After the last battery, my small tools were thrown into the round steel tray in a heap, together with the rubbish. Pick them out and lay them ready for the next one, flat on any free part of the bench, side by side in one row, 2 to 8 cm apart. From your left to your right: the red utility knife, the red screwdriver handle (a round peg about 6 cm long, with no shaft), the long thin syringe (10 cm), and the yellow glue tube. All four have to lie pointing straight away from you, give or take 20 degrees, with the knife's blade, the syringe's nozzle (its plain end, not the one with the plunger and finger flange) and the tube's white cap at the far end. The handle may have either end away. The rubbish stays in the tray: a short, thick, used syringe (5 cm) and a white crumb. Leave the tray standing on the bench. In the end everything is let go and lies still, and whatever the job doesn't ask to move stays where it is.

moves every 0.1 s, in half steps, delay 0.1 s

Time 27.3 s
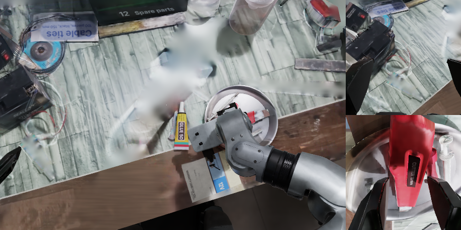C577 R535674286516596522466485593035e559612248 L430630270530560574594495466082e428628209

R500498500500500500489
R500498500500500500490
R502494500500500498490
R502490500
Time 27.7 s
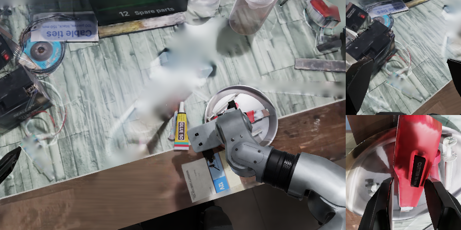C577 R535674285516596522466485593029e559612248 L430630270530560574594495466082e428628209

R502476502
R502466504
R502456504
R498454502
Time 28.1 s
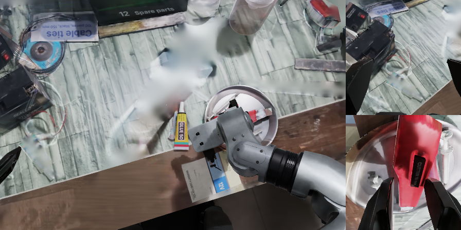C577 R536670285517596521466486593029e560610248 L430630270530560574594495466082e428628209

R498466502
R498484502
R500492504
R500492506
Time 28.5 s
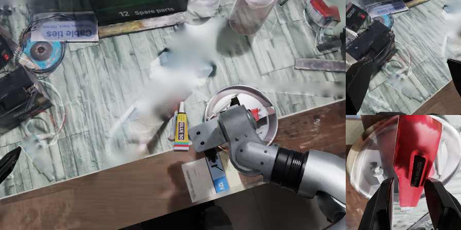C577 R536666285517596521465486593029e561607248 L430630270530560574594495466082e428628209

R500494504
R500494506
R500494504
R500496504
hold
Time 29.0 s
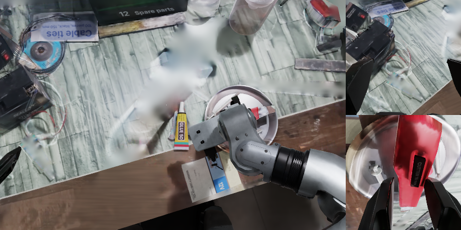C577 R536665285517596522466485593029e560607249 L430630270530560574594495466082e428628209

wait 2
R478500498500490500490
R458498499500482498490
R436500498500470496490
R428502495500464494490
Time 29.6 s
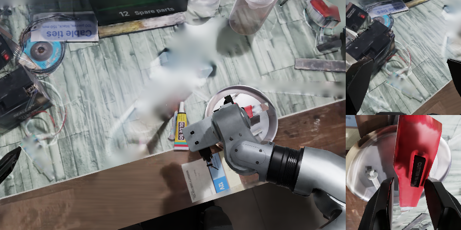C577 R530665286515596523460485590029e558607250 L430630270530560574594495466082e428628209

R428502495503462492490
R428502497503462492490
R428504497503460492490
R428504497503460492490
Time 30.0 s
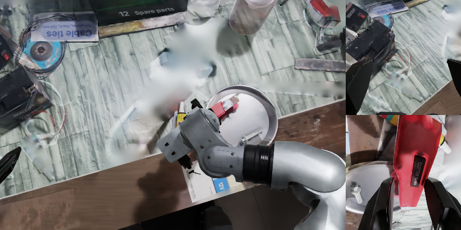C577 R516664285511596527440485578029e550607254 L430630270530560574594495466082e428628209

R428504497503460492490e447488516
R428504497505460492490e445486514
R428508493503460492490
R428510491503460492490
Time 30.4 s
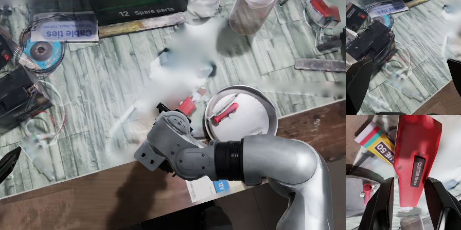C577 R502664285507594532422485561029e540606257 L430630270530560574594495466082e428628209

R428508495504460494490
R428506497504460494490
R426506497506458494490
R426508499508458495490
